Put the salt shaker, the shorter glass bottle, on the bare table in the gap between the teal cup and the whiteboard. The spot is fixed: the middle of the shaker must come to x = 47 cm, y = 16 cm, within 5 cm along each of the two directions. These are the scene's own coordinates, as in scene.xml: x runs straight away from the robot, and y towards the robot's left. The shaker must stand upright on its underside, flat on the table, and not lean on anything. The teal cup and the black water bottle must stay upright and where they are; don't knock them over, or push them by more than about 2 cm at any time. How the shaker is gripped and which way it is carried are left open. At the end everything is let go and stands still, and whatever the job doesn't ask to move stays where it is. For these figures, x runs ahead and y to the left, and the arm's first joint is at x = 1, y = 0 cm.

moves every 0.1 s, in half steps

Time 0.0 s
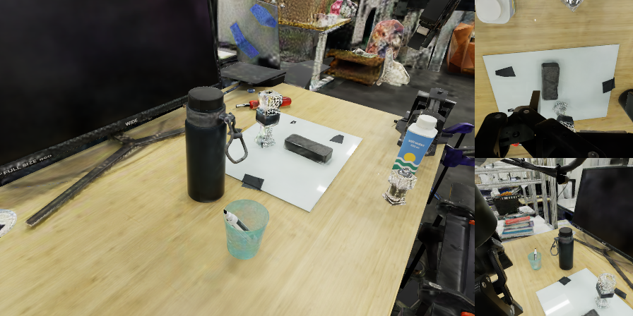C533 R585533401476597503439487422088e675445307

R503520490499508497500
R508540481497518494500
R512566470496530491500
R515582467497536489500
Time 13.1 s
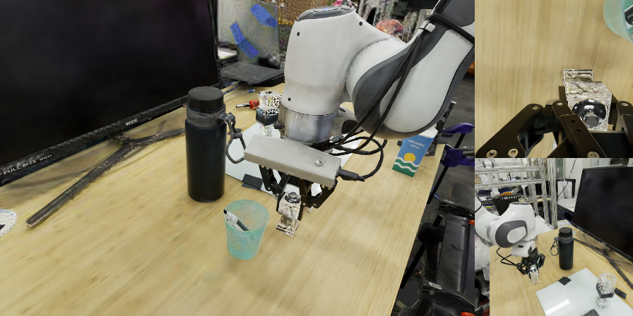C533 R529600359500600500413500548038e605449345

R497504494
R497504494
R499504493
R499504493
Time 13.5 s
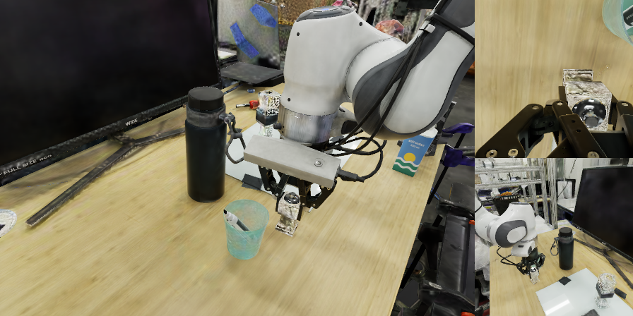C533 R529600359500600500412500548038e604449345

R499504493
R501504494500500500540
R501502494500500500540
R502500496498500499540
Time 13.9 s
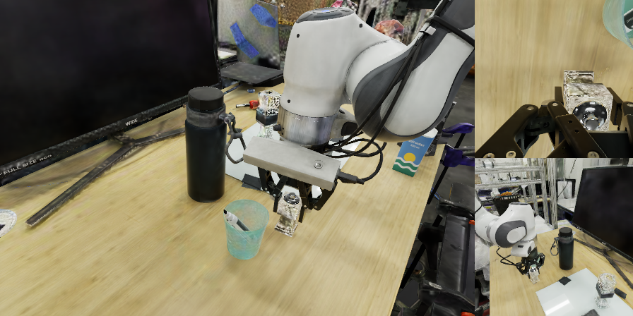C533 R529600358500600500412500548050e604449345

R503496499500500500540
R501478503500502500533
R500462504500502500524
R500430504500502500515
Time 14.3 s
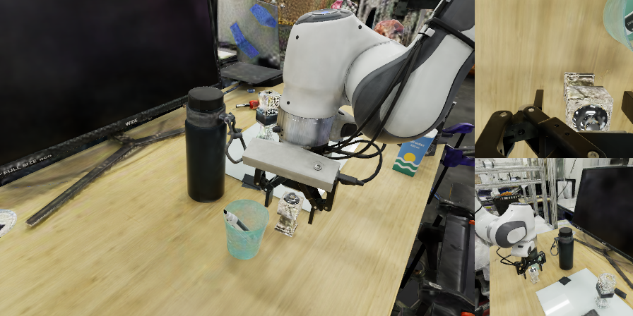C533 R528600358500600500412500548085e605448344

R504400502500502500506
R509374500
R516360500
R521372500
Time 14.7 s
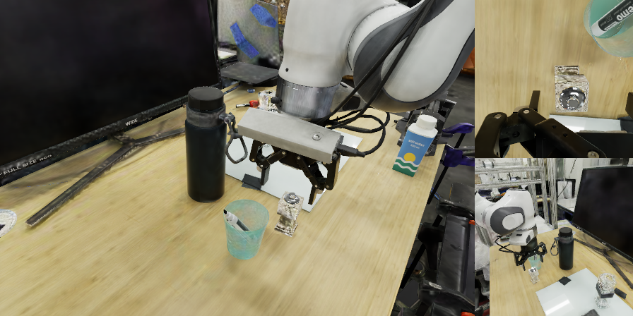C533 R526587358498600501414498550088e611444339

R523390499497496496500
R526426498497494496500
R525456496496494495500
R525476496496496495500
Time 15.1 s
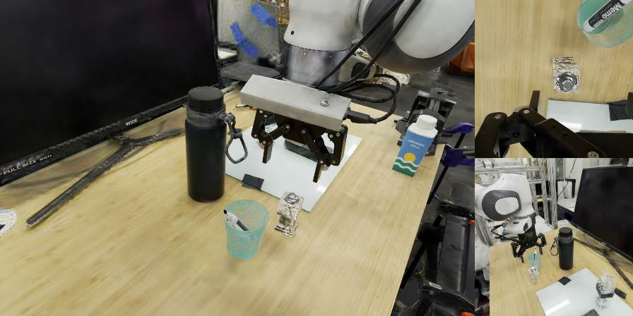C533 R526577358498600502413497550088e618441335

R525486496496496495500
R523486495496496495500
R523486495496496495500
R520484497497496496500
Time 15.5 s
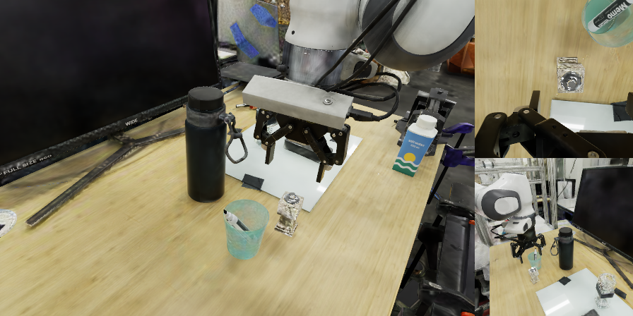C533 R527577358500600501413499549088e619441334

R514486499
R510490499
R505494498
hold
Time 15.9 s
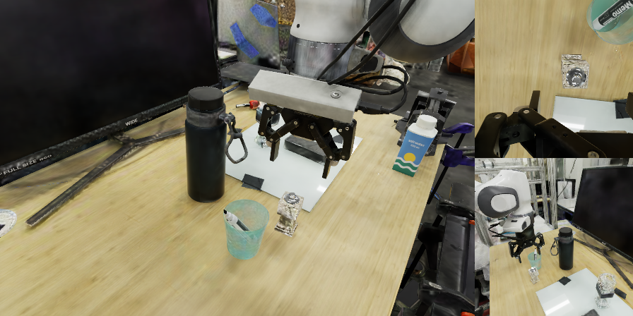C533 R529575358500600501412500548088e621440333

hold
R497504501
R497504501
R497504501
R497504501
R497504501
R497504501
R497504501
R497504501
R497504501
R497502501
R496502500
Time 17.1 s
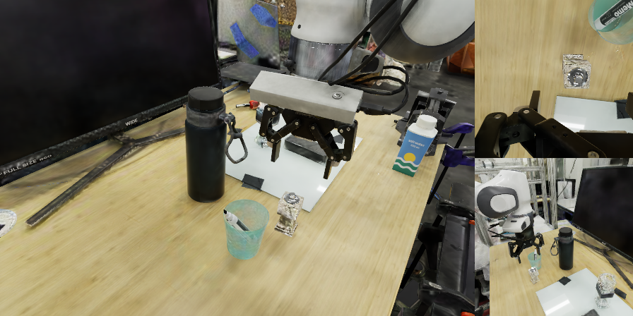C533 R529575358500600500412500548088e621440333

R495500502
R495500502
R495500502
R495500502
R495500502
R495500502
R495500502
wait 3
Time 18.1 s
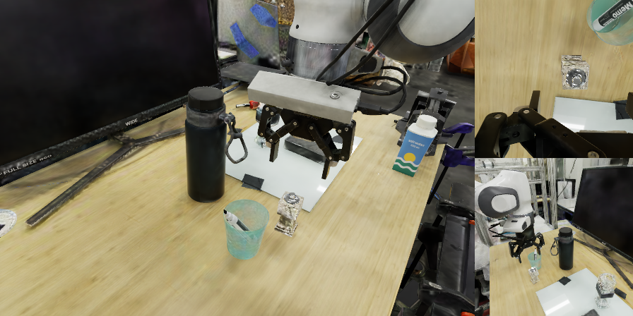C533 R529575358500600500412500548088e620440333

hold
hold
hold
hold
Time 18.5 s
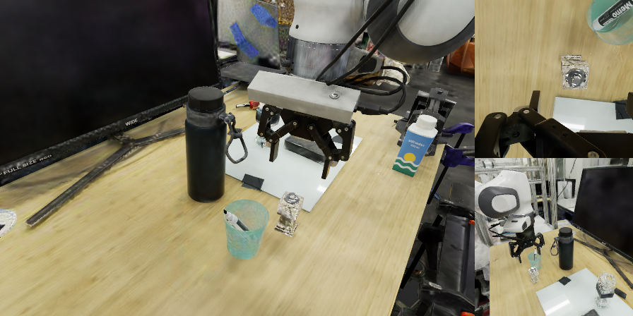C533 R529575358500600500413500548088e620440333

done
